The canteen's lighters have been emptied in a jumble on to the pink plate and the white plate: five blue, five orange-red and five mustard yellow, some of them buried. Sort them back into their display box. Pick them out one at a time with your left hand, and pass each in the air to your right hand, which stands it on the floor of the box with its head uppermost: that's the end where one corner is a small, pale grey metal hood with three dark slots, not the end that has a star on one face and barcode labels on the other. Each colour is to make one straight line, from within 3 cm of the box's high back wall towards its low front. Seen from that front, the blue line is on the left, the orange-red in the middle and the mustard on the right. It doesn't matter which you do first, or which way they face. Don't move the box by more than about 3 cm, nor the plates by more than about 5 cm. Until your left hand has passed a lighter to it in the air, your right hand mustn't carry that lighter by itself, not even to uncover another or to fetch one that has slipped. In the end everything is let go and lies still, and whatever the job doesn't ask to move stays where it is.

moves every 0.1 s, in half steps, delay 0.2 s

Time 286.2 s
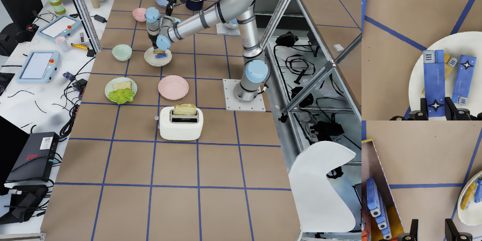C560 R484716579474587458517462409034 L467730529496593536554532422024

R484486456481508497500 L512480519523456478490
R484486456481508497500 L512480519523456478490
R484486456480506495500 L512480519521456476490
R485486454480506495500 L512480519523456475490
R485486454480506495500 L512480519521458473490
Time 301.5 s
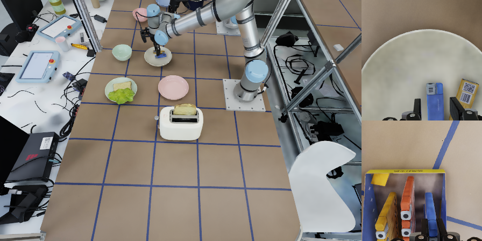C560 R490730598476597491535500406012 L469739521502600505472496596039

R496524496 L486534501
R497520497 L490530502
R497514497 L493524502
R500512497 L496520502
R503512497501500499514 L497516500
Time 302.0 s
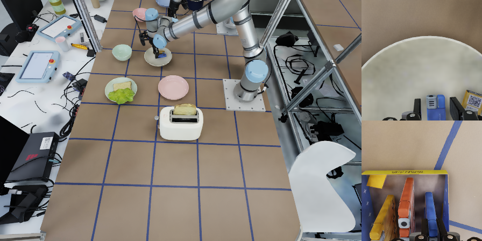C560 R489734598475596491535500406012 L467745521502600505472495596039

R506510497501500499506 L499516501
R506510497501500499506 L500512500
R506508497500500497506 L500508500
R501500499 L500506500501500499461
R499494499 L500502500501500499461
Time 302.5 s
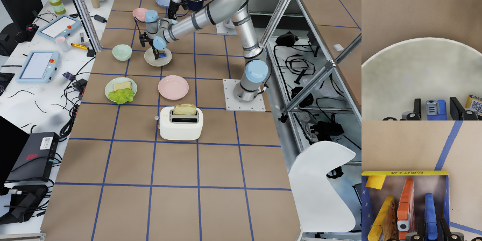C560 R489735598476597491535500406019 L467747521501600505472495596039

R499490499 L500502500501500499461
R499484499
R499478499 L500496492497500500474
R499476499 L501492487496500502475
R497472500 L500492482492500503475
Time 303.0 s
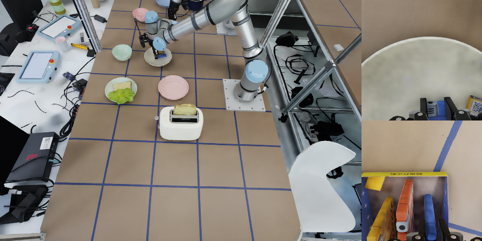C560 R490734598477597491535500406018 L467748521502600506472495596025

R497470500 L502490477490500502475
R496470499 L502492477492500503490
R497470500 L502494480492500503490
R496470499 L502496486493500502490
R497468497 L501496490
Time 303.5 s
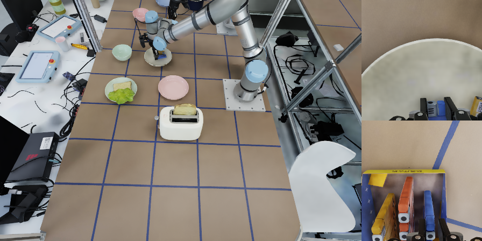C560 R490730598477597491535500406018 L467747518501600502472499596025

R497470494500500503515 L501494496497500503514
R497470492500500503515 L501494499499500501513
R495472488497502503515 L500494500499500501513
R495474485494502500515 L500496500499500501513
R492474479489504501500 L510498504500500500511
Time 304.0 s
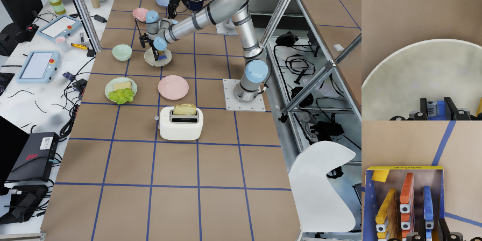C560 R489726597476597491535500406032 L468747517501600500472500596032

R492474474486506501500 L523500507
R491476471483508501500 L532502510
R490476467480510501500 L539504514
R490478464480510501500 L543504515
R490480467480510501500 L539504514
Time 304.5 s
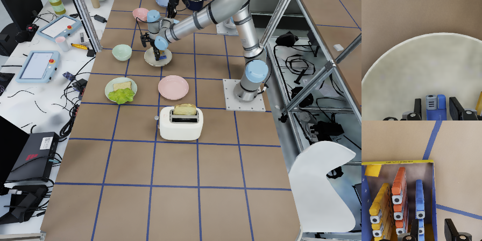C560 R489723594476596486533494406033 L470747517501600500472500596037

R490482469483508501500 L533504511
R491484471483508501500 L527502508
R490486472484508499500 L519502506
R490486472484508499500 L512502505
R490486472484506499500 L506502503500500500463
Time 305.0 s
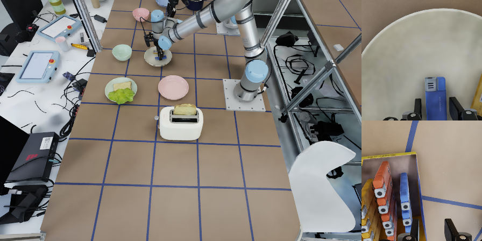C560 R488721589475594478528485405033 L475747519501600500472500596037

R492488474484506499500 L503502503500500500463
R491488468483508498500 L501492501500500500463
R490486464480510498500 L500480500
R488484460477510498500 L499468499500500500475
R488484462480510498500 L499468499500500500475
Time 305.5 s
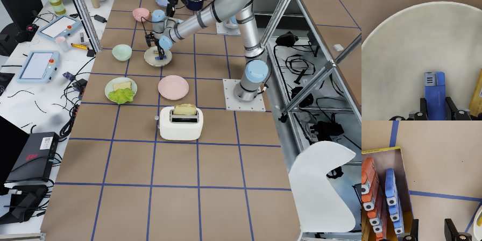C560 R486719584475592471525477406033 L476747520500600500472500596025

R488486465482508500500 L497462503501502501475
R490486469484508499500 L496460504
R490488472484506499500 L496460510507518501490
R490488472484506499500 L498460514514534502490
R490488472484506499500 L498460520520546502490
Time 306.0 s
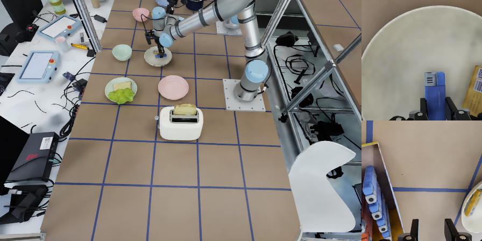C560 R485717579474589464520468407033 L477742520500600500472500596025

R490488472484506499500 L498462520524554503490
R492488474486506498500 L501466523526558504490
R492488474486506498500 L501468525526562507490
R492488474486506498500 L500468527526562510490
R490488472484506497500 L500470527526562510490
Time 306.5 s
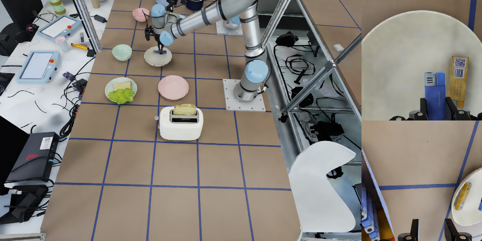C560 R484716575474587457517461410033 L477736523500599511498489599025

R490488472484506497500 L499470528526562513490
R490488472484506497500 L500470530526562513490
R490488472486506498500 L500472530526562516490
R490488472486506498500 L500472530526560518490
R490488472486506498500 L502472531525560520490
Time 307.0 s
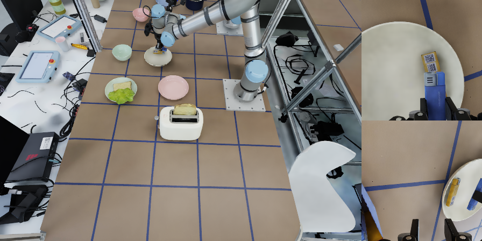C560 R483714571474584452513453412033 L477732528501597525530476592025

R491488471486506498500 L500472533527558521490
R493488472484504497500 L500474533525558523490
R493488472484504497500 L500474533527558524490
R493488472484504497500 L500474533527558527490
R490488472484506497500 L500474533527558527490
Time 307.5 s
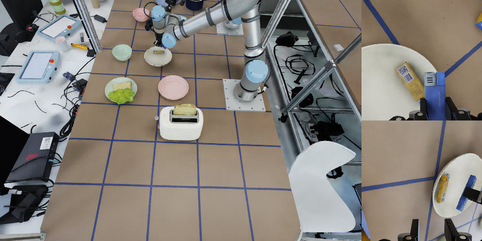C560 R482713567474580446510447416033 L478728533500593538559469574025

R490488472484506497500 L500474533527556530490
R492488474486506498500 L500474530527554530490
R493490478489504498500 L500480524520542523490
R495490479489502498500 L500480521520538523490
R493492481491502498500 L498482520517536523490
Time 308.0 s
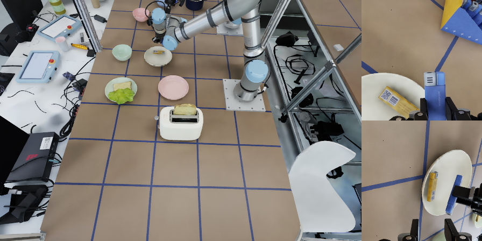C560 R481712563474576441506440420033 L478724538500586550582471549025

R495492482491502498500 L500484518515532522490
R493492483491502498500 L500484518515532522490
R493492483491502498500 L500484518515530522490
R493492483491502498500 L498484517515528522490
R495492485493502499500 L498486514515526519490
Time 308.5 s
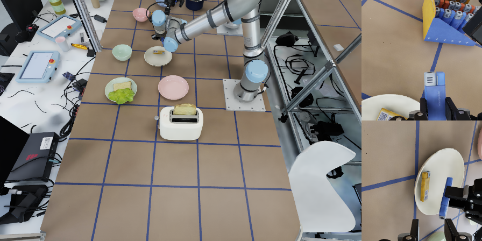C560 R481711561474574438504436423033 L478721542500581558593478530025

R495492485493502499500 L498488514514522518490
R496494486493502499500 L498488511512520516490
R495494488493502499500 L498490511511518515490
R497494489493502499500 L499492510509516514490
R497494489 L498494509508516512490
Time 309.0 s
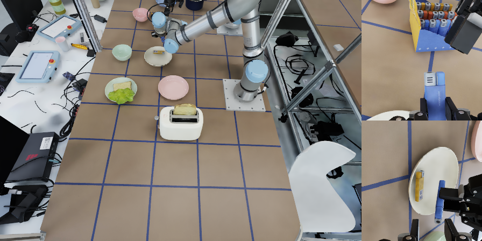C560 R480710559474572436503434425033 L478719544500578563597485519025

R497494492 L499496507506514511490
R497496492 L497496506505512510490
R497496492497500500500 L499498504506510508490
R497496492 L499498504506510508490
R497496492496500499500 L499498504506510508490
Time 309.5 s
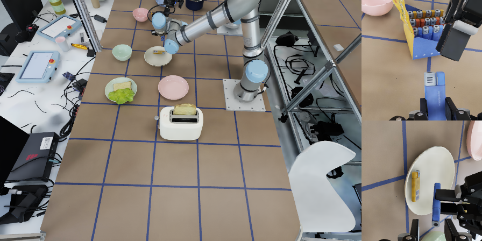C560 R480709558474571434502432426033 L479718545500575566599490511025

R495496493 L499498504506510508490
R497496494 L497498506506510508490
R497496494496502499500 L497498506506508508490
R498496493 L497500506506508508490
R498496493 L499500504505508510490
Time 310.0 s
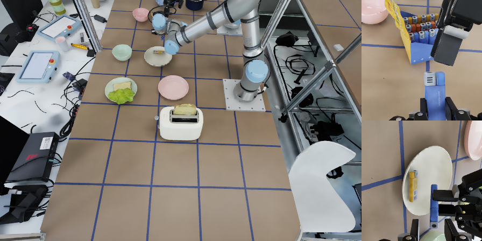C560 R480709557475570433501431428033 L479717546500573568600495505025

R498496493 L499500504505510510490
R498498493497500500500 L499498504503510508490
R498498496 L497500503503506506490
R498498496
hold
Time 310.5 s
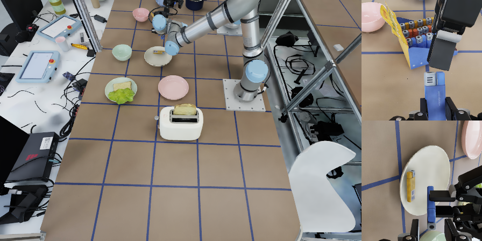C560 R480709556475569432500430429033 L479716547500571570600499501025

L496502499
L497502497
L497502497
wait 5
R501506496499500499500
R500512492496500499500
R501520484
R500526479493500499500
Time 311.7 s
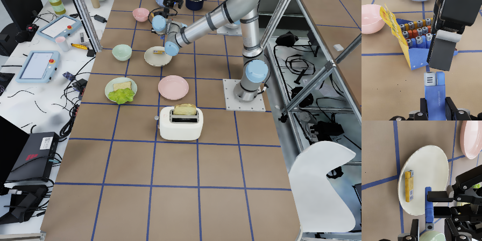C560 R479709555474568432500429429033 L478717547500571571600500500025

R503528476
R503530473
R503524479497500500491
R501518484500500500491
R501512490500500500486
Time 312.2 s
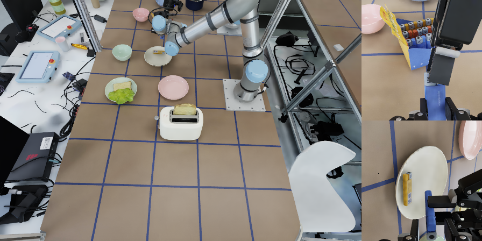C560 R479712552475567430500427431033 L478717547500571571600500500025

R501508496500500500486
R501506499500500500475
R501504499500500500475
R501502499500500500480
R501502499500500500481
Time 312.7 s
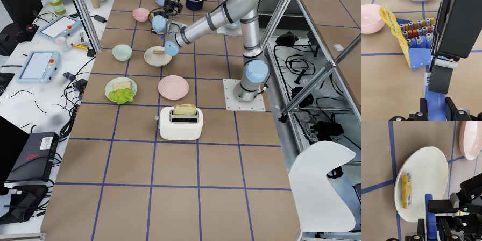C560 R479714551474566430501427431019 L478717547500571570600500500025

R501500499500500500488 L500500500500500500514
R501500499500500500488 L500500500500500500512
R501500499500500500488 L500500500500500500512
L500500500500500500512
L500500500500500500510
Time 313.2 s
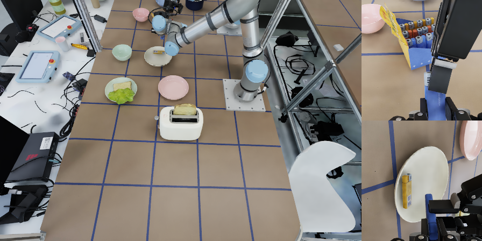C560 R479714551474566430501427431012 L478717547500571570600500500032

hold
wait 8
R498500511 L501500493
R500500521 L499500486
R500500533504500501490 L500500476497504503500
R503500538507498501490 L500500470497506506500
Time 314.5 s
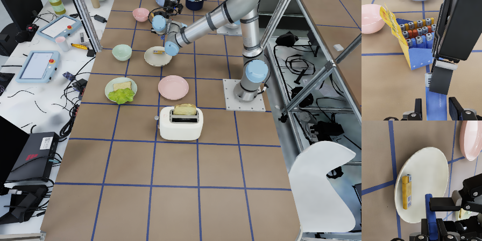C560 R479714552474566430501428431012 L478717547500571570600500500036

R509500543513496504490 L498502466491516513500
R512500546517496505490 L495504466487522521500
R515500546522494506490 L493504466482530526500
R518500546524494506490 L488504468479534529500
R521500546524492506490 L484504470478536531500
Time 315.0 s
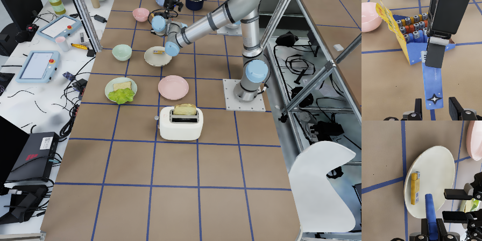C560 R480714557474570433503432427012 L478717543501574568600506493036

R522500547524492506490 L483504471475538531500
R524500546524492506490 L482506473475540531500
R524500546524492506490 L480506474476542530500
R524500546526492507490 L480506474475542528500
R524500546526492507490 L480506474476544527500
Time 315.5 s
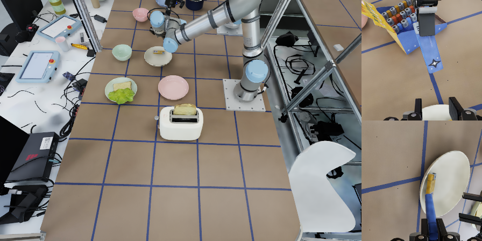C560 R483713565474577442509443419012 L476718538500582557593520470036

R524500546524492506490 L480508474476544527500
R524498546526490504490 L480510474476544524500
R524498546526490504490 L480510474476544524500
R524498546526490504490 L480510474474544523500
R524500546526490504490 L480510474476546521500
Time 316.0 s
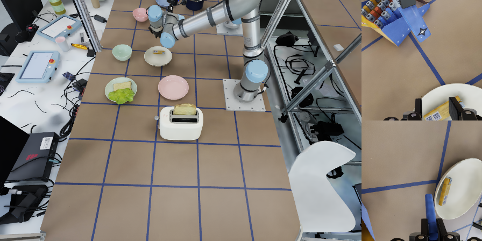C560 R486713572473584452515454412012 L473719534500589546581527447036

R524500546526490504490 L480510474476546521500
R524500546524490503490 L480510474475548518500
R524500546524490503490 L480508474475548518500
R524500546524490503490 L480508474475548515500
R524500546526490502490 L480508474475548515500
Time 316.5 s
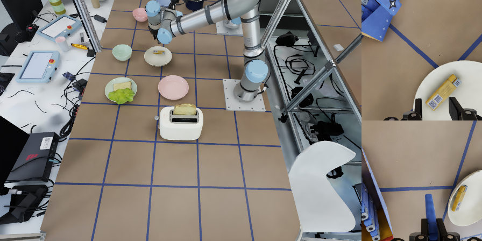C560 R489712578473589462520466408012 L470720530500594534562527427036

R524500546526490502490 L480510474475548513500
R522498544526490502490 L482510475475548513500
R517500535518492500490 L485508481481538509500
R517500532518492500490 L486506482482536508500
R517500529516492501490 L486506482483534507500
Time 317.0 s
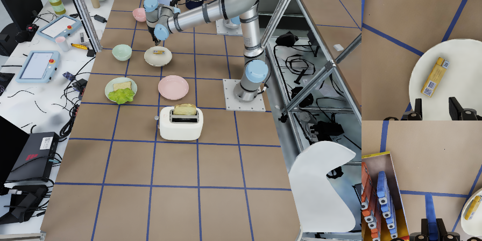C560 R492712585474592472525478406012 L467722527500597523541521411036

R516500528516492501490 L488506484485530505500
R517500526516492501490 L488506484485530505500
R517500526514492499490 L489506485486528504500
R515500525514494499490 L489506485486528504500
R515500522513494498490 L489506488489526503500
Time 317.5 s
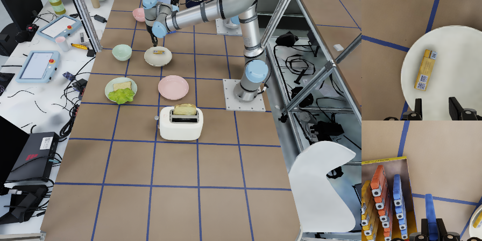C560 R494712589474594478529486405012 L465722524500599515526514404036

R512500519511494499490 L489504488489524503500
R512502516511494499490 L491504489490522502500
R511502515511494499490 L492504490490520502500
R511502515508496500490 L492504490490518502500
R511502512508496500490 L494504492492516500500
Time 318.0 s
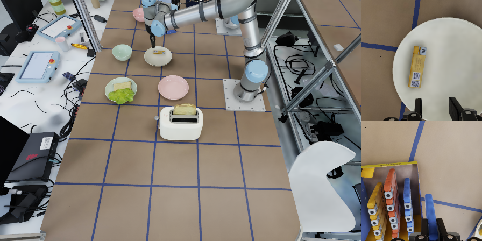C560 R495712592475595483531491405012 L464723523500600510515510402036

R511502512507496498490 L494504492492514500500
R509502511506496500490 L495504493494512500500
R509502508506498500490 L495504493494512500500
R507502507 L497502494494510500500
R507502507504498498490 L497502494494510500500
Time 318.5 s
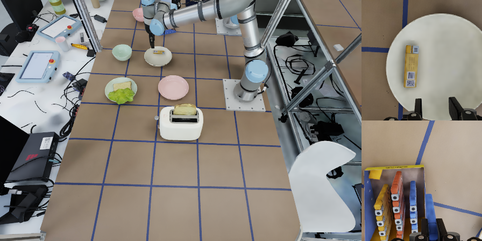C560 R496712594475596486533495406012 L463723522500600506507506400036

R507500507 L496502496494510500500
R507500507504496498490 L496502496494510500500
R507500507504498498490 L496504496496508499500
R506500508506498500490 L497504494496508499500
R505500507506498500490 L497504494497508500500
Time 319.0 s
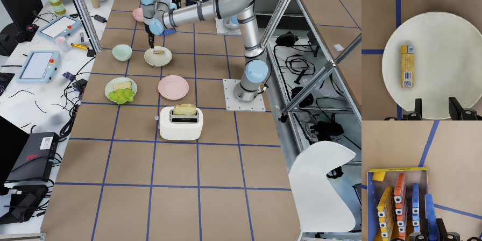C560 R497712596475596488534497406012 L463723521500600503502503400036

R505500507506498500490 L497502494497508500500
R505502507 L497502494496510502500
R505502507504496498490 L496502496494510500500
R506502505 L496502496494508500500
R504502504 L497502497497506500500
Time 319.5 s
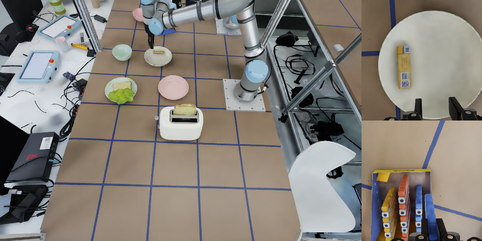C560 R497711597475596490535499406012 L462724520500600501497501400036

R506500503
R503500503
hold
hold
hold
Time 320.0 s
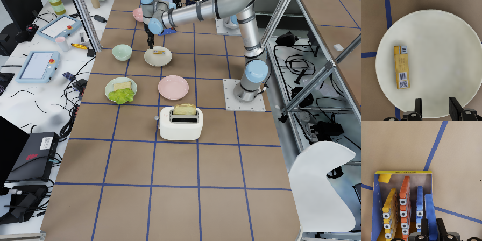C560 R498711597476597491536500407012 L462724520500600500495500400036

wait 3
R499510501 L503506506503500500500
R499518504 L508514510506500500500
R497530506 L512520516511498499500
R496540507 L518528519513498498500
R495544509 L521532522515498498500
R495546509 L522532523517500499500
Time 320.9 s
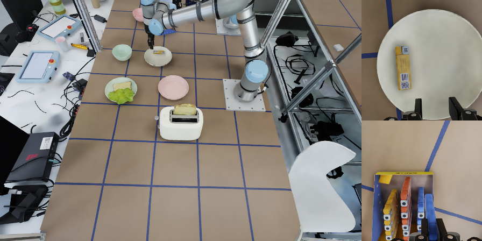C560 R497714598476597491536500407012 L463726521500600504495504400036

R495548509 L522532523518500498500
R496548507 L521532524518500498500
R497550506 L521530524518500498500
R500550503 L521530524517500499500
R501550501 L523530526517498499500
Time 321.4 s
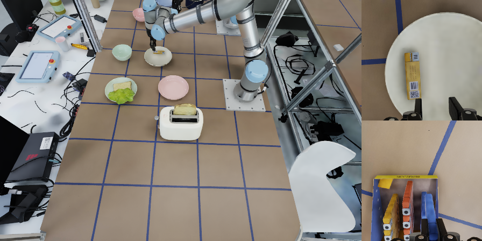C560 R497721599476597491536500407012 L466731525501599513496513401036

R500550500 L523532526517498499500
R499550499 L521534524517498499500
R497550497 L521534524518498498500
R496546496 L520536523518500498500
R496542496 L520538523518500498500
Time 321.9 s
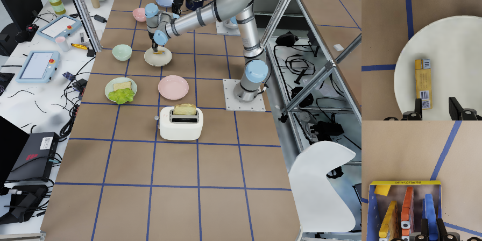C560 R496728600476597491536500407012 L469736528502598521497521402036

R496536496 L517538520514500499500
R498530496 L515540519508500500500
R500526497 L512536516
R500522497 L509532514
R500518497 L508528512
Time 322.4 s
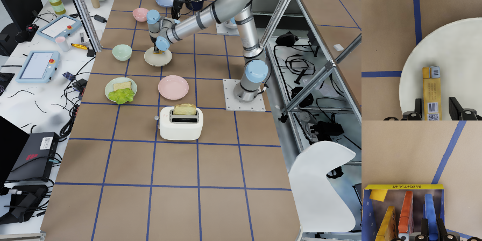C560 R496733600476597491536500407012 L471741531502596527497527404036

R500512497 L505524510
R500508497500500500514 L505520507
R501506499500500500506 L505518507
R503504497500500500506 L503514506
R503504497500500500506 L503510506
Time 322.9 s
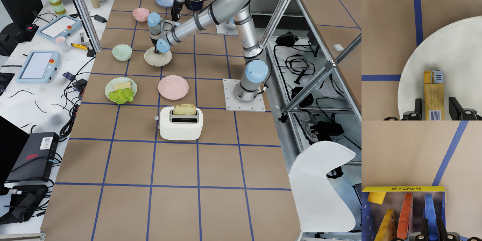C560 R496734599476597491536500407012 L471744532502596528497528404036

R501496499 L503506503501500499463
R501488499 L503504503501500499463
R500478500 L503502503501500499463
R500468500
R497458500 L503496500500500500475
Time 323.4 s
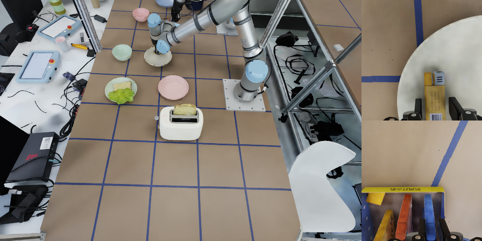C560 R496734599476597491536500407018 L472745533502596528497528404025

R497454500 L501490499500500500476
R497452497501500501516 L501482496500500500475
R497450494501500501516 L501474496
R494454486496502502516 L498464496
R492456479492504500516 L498460496
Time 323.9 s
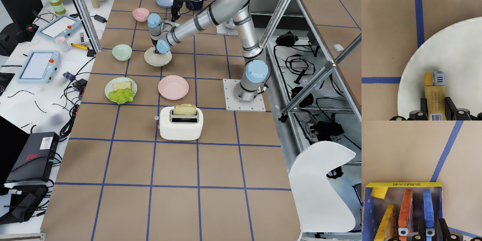C560 R496728599476597491536500407018 L472745533503596528497528404024

R489462471486508501500 L499458499501494499490
R488466465480510501500 L497456500504488498490
R487472461479510500500 L500458503507476495490
R487474458477510501500 L500460506510466492490
R485476457476512500500 L503462508512460489490
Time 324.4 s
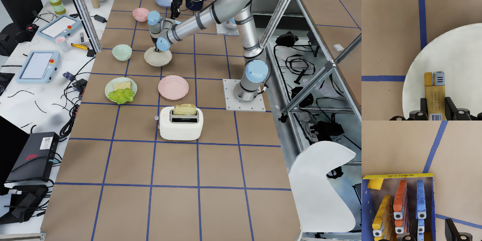C560 R495723595476596486533495406034 L473740532503596529500529404024

R485478457476512500500 L506464511513454485490
R484480456476512500500 L506466511515452484490
R484480456476512500500 L508466512515452484490
R484482456477510498500 L506466514516452482490
R482482457476510497500 L508466515515452481490
